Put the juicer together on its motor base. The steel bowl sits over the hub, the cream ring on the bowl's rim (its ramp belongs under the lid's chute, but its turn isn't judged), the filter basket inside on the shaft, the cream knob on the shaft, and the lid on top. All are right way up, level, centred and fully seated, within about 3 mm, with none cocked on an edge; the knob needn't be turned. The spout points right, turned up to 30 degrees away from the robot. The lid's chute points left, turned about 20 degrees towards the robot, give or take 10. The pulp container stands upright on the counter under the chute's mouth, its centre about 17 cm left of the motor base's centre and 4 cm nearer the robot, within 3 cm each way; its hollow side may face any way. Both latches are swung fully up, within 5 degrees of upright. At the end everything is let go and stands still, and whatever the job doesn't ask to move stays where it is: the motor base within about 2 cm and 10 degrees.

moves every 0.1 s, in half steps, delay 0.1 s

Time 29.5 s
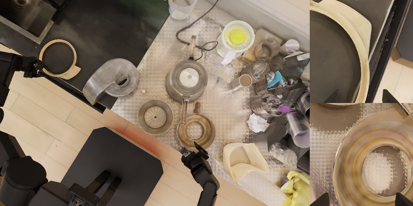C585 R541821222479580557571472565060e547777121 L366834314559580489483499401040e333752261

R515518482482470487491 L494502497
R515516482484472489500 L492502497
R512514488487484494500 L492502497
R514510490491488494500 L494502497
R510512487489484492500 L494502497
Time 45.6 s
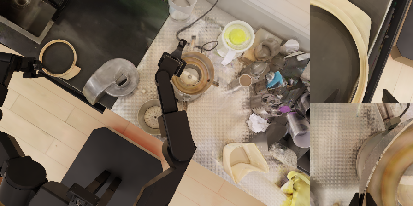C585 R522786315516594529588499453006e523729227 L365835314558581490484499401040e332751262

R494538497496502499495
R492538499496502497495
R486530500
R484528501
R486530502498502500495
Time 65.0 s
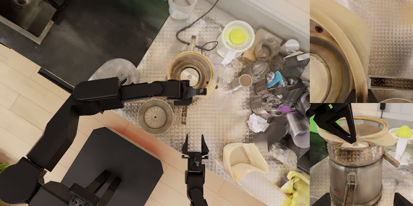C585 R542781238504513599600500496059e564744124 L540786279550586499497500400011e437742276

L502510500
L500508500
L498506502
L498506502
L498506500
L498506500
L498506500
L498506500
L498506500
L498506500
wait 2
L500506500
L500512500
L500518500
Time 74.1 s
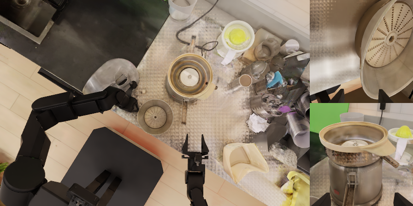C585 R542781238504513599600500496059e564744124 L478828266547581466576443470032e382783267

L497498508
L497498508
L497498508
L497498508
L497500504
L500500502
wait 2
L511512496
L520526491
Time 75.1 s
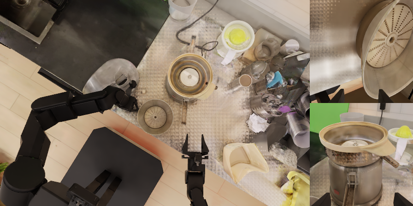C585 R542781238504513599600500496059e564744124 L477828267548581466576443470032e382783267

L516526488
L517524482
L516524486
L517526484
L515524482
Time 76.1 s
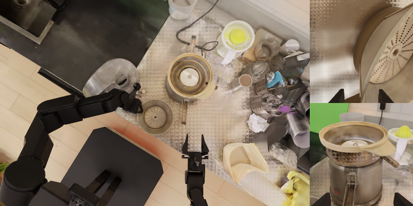C585 R542781238504513599600500496059e564744124 L483836265549581467576442472032e386786265

L510516487
L506512489
L506508491
L504508490
L504508490
L504506490
L503506492
L505506493
L503506492
L505506493
L505506493
L505506493
L506506491
L506506491
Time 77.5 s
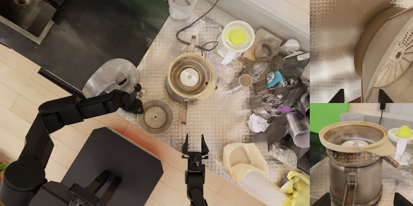C585 R542781238504513599600500496059e564744124 L483838264549581466576442472032e387787264

L503502492
L503502494
L503502494
L503502494
L503502494
L503502494
L503502496
hold
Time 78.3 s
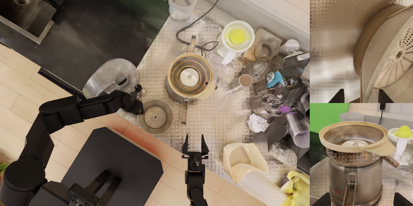C585 R542781238504513599600500496059e564744124 L484838264548581466576442471032e388787264

hold
hold
L500500500500500500468
L500500500500500500468
L500500500500500500482
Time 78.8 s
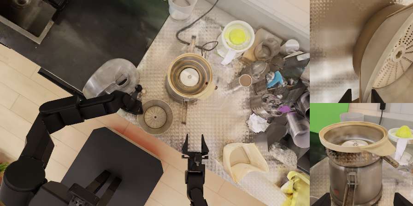C585 R542781238504513599600500496059e564744124 L484838263548581466576442471011e388787264

hold
hold
hold
L500492500
L500484500
L502476502
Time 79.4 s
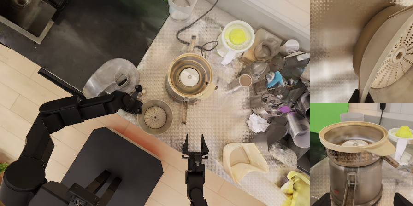C585 R542781238504513599600500496059e564744124 L484838263548581466577443471004e388787264

L501472504
L504476503
L505476505503502494496
L505478507503502494496
L507480507503502494496
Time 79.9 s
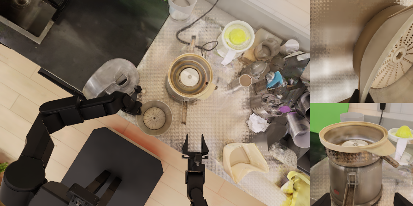C585 R542781238504513599600500496059e564744124 L483838262546582466578444472004e388787264

L507480507503502494496
L507480507
L505480507
L505482507
L505482507
L507480507
L505482507
L505482507
L505482507
L507480507
L505482507
L505482507
L505482507
L507484507
L507484507
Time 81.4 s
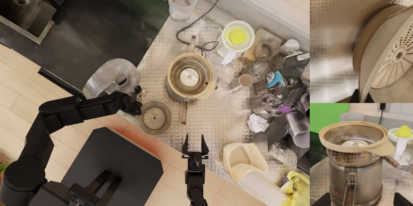C585 R542781238504513599600500496059e564744124 L483837262547581466577444471004e387787264

L507484507
L505484507
L507484507
L499462518505496497496
L493442529509492495496
L488404551515488492496
L488378565520484491496
L485366579524482488496
L483372582527480486496
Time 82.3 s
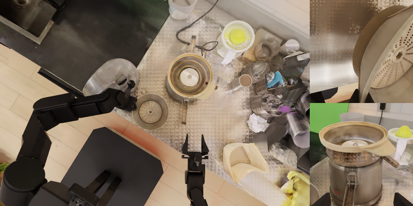C585 R542781238504513599600500496059e564744124 L477824270548585476582447476004e382783267

L479404580524480490496
L480428576522480491496
L480442572519480493496e483488505
L490454551513488492496
L489460553513488492496
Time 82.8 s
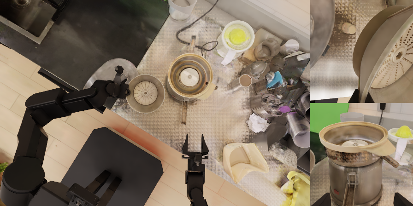C585 R542781238504513599600500496059e564744124 L471809286553585499584448482004e377778271

L482466564517484495496
L473464583519478495496
L471464591519474495496
L476470589521474495496
L479470582519476495496
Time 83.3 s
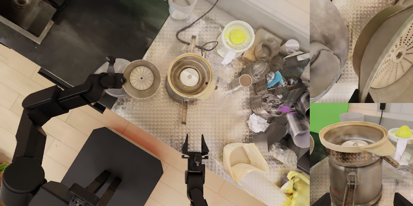C585 R542781238504513599600500496059e564744124 L467805301553583518585448488004e375777271

L493480582519476495496
L508488586523472496496
L518490564515478494496
L539500545511484494496
L553502551517482493496
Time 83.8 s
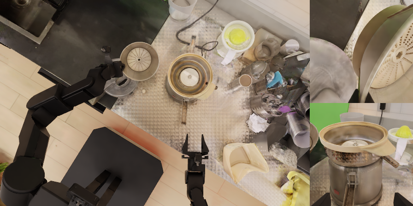C585 R542781238504513599600500496059e564744124 L466806317548578541586449496004e379780269

L560510554515480492496e584532483
L541502533509488495496
L536508530507486495496
L540516543513484496496
L547518538509486495496
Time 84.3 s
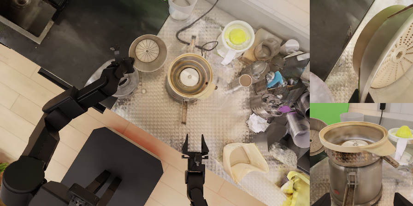C585 R542781238504513599600500496059e564744124 L477811326543571556585447501004e393785266

L544518527505488497496
L535500536511488496496
L528494537509490495496
L525492530507492495496
L522490526507494497496
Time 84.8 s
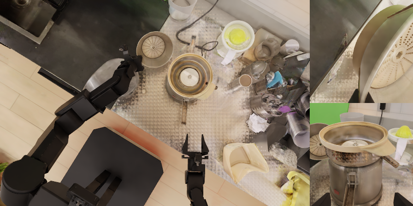C585 R542781238504513599600500496059e564744124 L485819331538568562585447505004e404788263

L519484523507494497496
L519480523507496495496
L521478522507496493496
L519478521507496495496
L519480519505496495496
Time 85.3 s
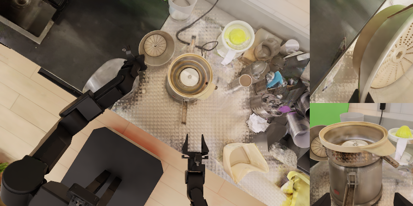C585 R542781238504513599600500496059e564744124 L487823333536567565585447507004e409788261

L517476521507496495496
L513472518505498495496
L512468516505500497496
L512466516505500495496
L512466516507500495496
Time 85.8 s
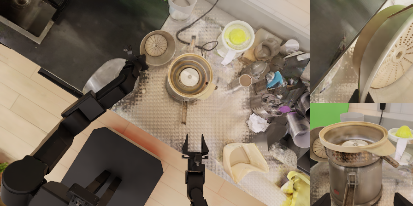C585 R542781238504513599600500496059e564744124 L488824334535566566584447508004e410788261

L510468516505498495496
L510468514505498497496
L510468514505498497496
L512466514505500495496
L514466514507500495496
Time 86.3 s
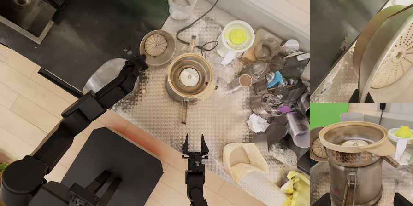C585 R542781238504513599600500496059e564744124 L488824334535567566585447509004e411788261

L514466514507500495496
L512466514505500495496
L512468514505500495496
L512466514505500495496
L512468514505500495496
L512466514505500495496
L512472514505500495496
L514474512505500495496
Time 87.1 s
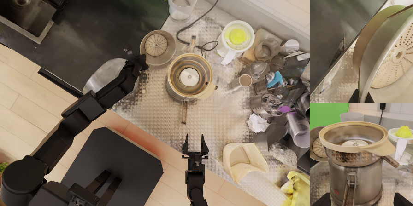C585 R542781238504513599600500496059e564744124 L488824334535566566584447508004e411788261

L512476512505498497496
L512474512505498495496
L512470512505500495496
L512468512505500495496
L510470512505500495496
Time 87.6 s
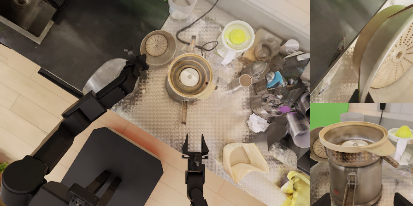C585 R542781238504513599600500496059e564744124 L489825334535566566584447508004e411788261

L510470512505500495496
L510470512505500495496
L510470512505500495496
L510470512505500495496
L510470512505500495496
L510470512505500497496
L510470512505500497496
L510470512505500497496
L508474511
L509476509
L507478507
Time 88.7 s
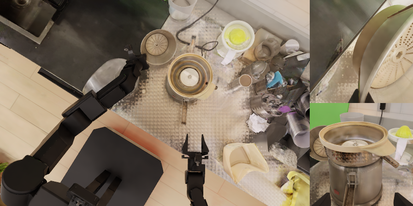C585 R542781238504513599600500496059e564744124 L489823334536566567584447508004e411788261

L505482505
L505484505
L507484505
L505484505
L505484505
L505484505
L505484505
L507484505
L505486505
L503488505
L504492503
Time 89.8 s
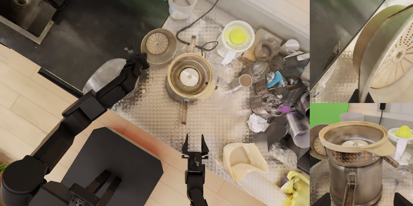C585 R542781238504513599600500496059e564744124 L490822335536565567584446507004e412787262

L502492502
L502492502
L502494502
L501494504
L501494504
L501494504
L501496504
L501496504
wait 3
L513512506500498498496
L529526511503498496496
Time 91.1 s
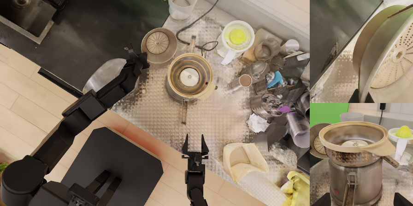C585 R542781238504513599600500496059e564744124 L490821336537563568583445506004e413787262

L537538508501498496496
L536548506498496498496
L532548505498496500496
L534544505496496499496
L542530501
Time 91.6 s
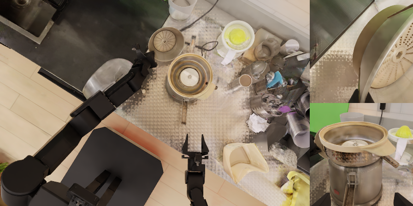C585 R542781238504513599600500496059e564744124 L500827339538558572581441505004e422784261

L547518495
L540494500496500497496
L527478508495500493496
L522462516498500489496
L523446518500502488496
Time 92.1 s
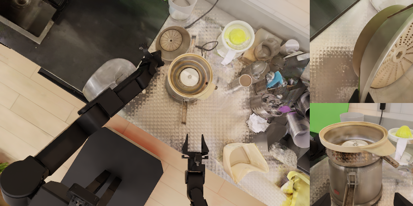C585 R542781238504513599600500496059e564744124 L507828340538560571580440508004e432776263

L525436520501502484496
L527432521501502482496
L529422523505504481496
L529416523509506479496
L517428519509502481496
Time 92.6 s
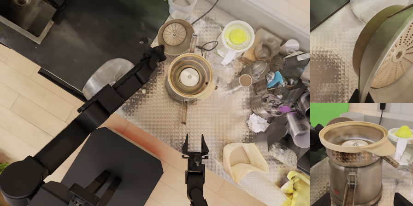C585 R542781238504513599600500496059e564744124 L512816344545555570573432507004e432773265

L506446515505500485496
L503458507502500488496
L505462497502500490496
L508464491500502490496e487502506
L508470489497502491496e487502506
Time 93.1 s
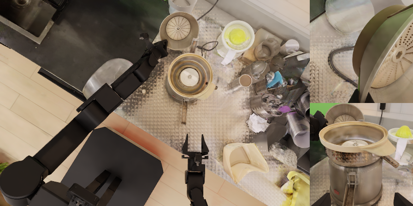C585 R542781238504513599600500496059e564744124 L515805346550549571565425506004e431773266

L503472496501502496496
L507470497499502492496
L508468499498502489496
L508464501496502487496
L508468501497502491496
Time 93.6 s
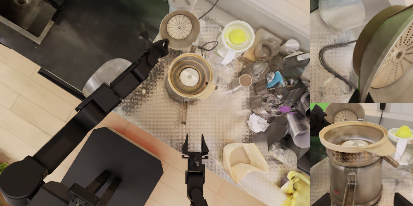C585 R542781238504513599600500496059e564744124 L515800345552549570562422509004e430773267

L508474501501502494496
L508478501
L508482499
L506488499
L504488499
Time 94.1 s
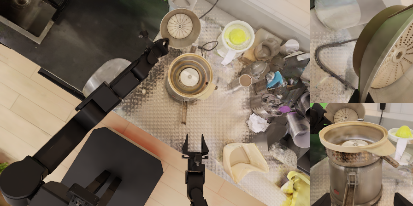C585 R542781238504513599600500496059e564744124 L516798345553548570560421509004e430772267

L502490500
L502492500
L502494500
L502494500
L502494500
L502494500
L502496500
L500496500
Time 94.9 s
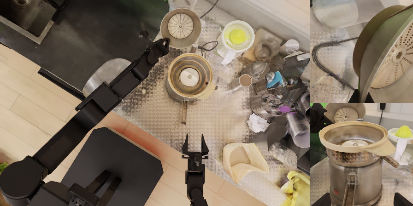C585 R542781238504513599600500496059e564744124 L516797345554548569559420509004e430772267

hold
hold
hold
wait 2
L499502496
L497502491
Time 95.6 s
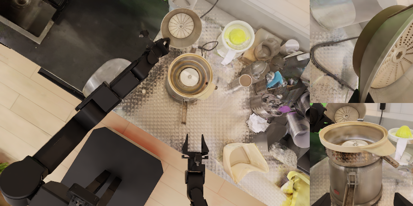C585 R542781238504513599600500496059e564744124 L517796345555547569559420508004e430772267

L498504488
L496512485
L492518485
L492518485
L493516491
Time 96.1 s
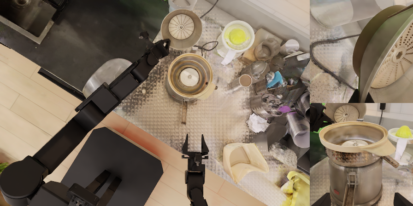C585 R542781238504513599600500496059e564744124 L517794343555547569558419508004e429774266

L494514497
L494514499
L494514499
L494514499
L494514499
L494514497
L494512499
L498506500
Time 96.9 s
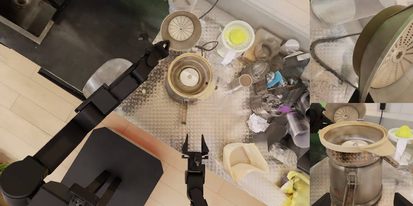C585 R542781238504513599600500496059e564744124 L516796342555547569558419509004e429775265

hold
hold
L492494513
L486488526
L475466526491502503496
L471444520485504504496
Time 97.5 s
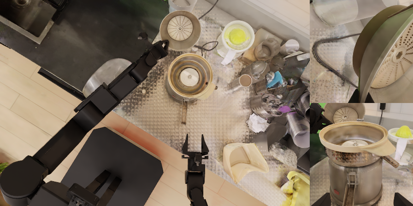C585 R542781238504513599600500496059e564744124 L515797343555550567560420510004e427774267

L479412505484510499496
L490398488482516499496
L502400472482520501496
L506410462481522505496
L507422455481522507496
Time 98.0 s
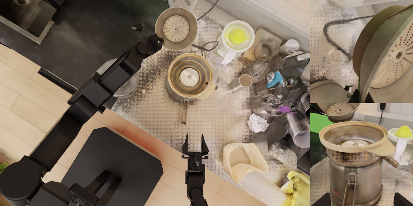C585 R542781238504513599600500496059e564744124 L509783339559566547566427520004e423765274

L505428454479522507496
L510438449479524507496
L513450445481526507496
L509470467491516505496
L514486466493514503496
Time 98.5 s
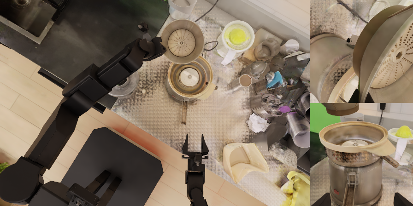C585 R542781238504513599600500496059e564744124 L512771324561577519575436518004e423751281

L518496448485518504496
L523492447487518504496
L527490448489518504496
L533496436487522504496
L534502439489520504496
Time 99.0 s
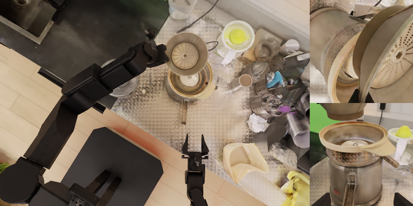C585 R542781238504513599600500496059e564744124 L515771313560580502580441513004e425747281

L528516452491514507496
L520522467493510507496
L514522476493506507496
L513516480493504505496
L510508485495502503496
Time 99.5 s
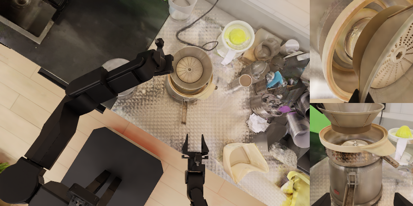C585 R542781238504513599600500496059e564744124 L520776304555583492584446506004e429746280

L510508487495502503496
L508510491
L508512491495502503496
L510512489
L510514489497500504496
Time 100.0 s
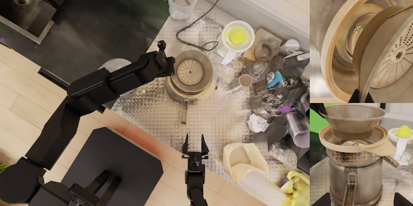C585 R542781238504513599600500496059e564744124 L521779302552585490585448505004e430746279

L508514487497500504496
L506512489
L503510492
L503510494
L503510494
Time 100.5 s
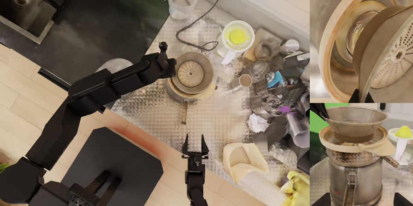C585 R542781238504513599600500496059e564744124 L522780301551585490586449504004e431746279

L503510492
L503508492
L503508492
L503508492
L503508492
L503508492
L503506494
L500504498
hold
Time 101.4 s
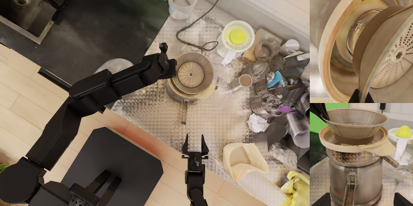C585 R542781238504513599600500496059e564744124 L522781300551585489586449505004e432746278

hold
L500508500498500502496
L500516500
L500522500
L501524496
L500522498
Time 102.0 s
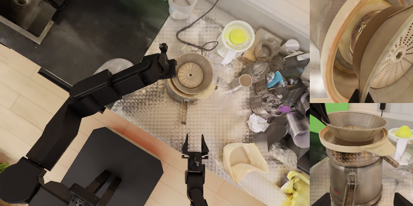C585 R542781238504513599600500496059e564744124 L522784300550586488586450505004e432747278

L502516498498500502496
L502512500
L502510500
L502514500
L502514498
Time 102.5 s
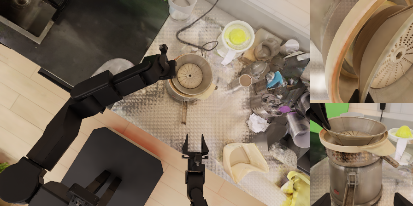C585 R542781238504513599600500496059e564744124 L522788300550586488587451506004e433748277

L500510498
hold
hold
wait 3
L506496501500500500514
L508494501500500502510
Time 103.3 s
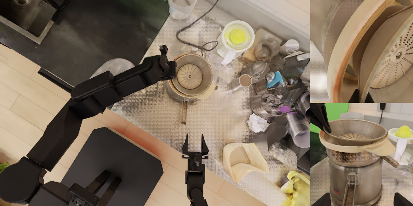C585 R542781238504513599600500496059e564744124 L522790300549586487587451506005e433749277

L506492503500500502508
L503490505
L491480507
L483466507
L478446513
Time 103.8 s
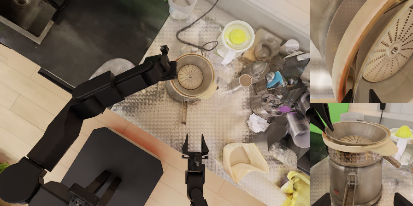C585 R542781238504513599600500496059e564744124 L523788299549586486587452507015e434747277

L473440518
L463428514508500499500
L454428511508498503500
L451482502517498509504
L455534493526496514500
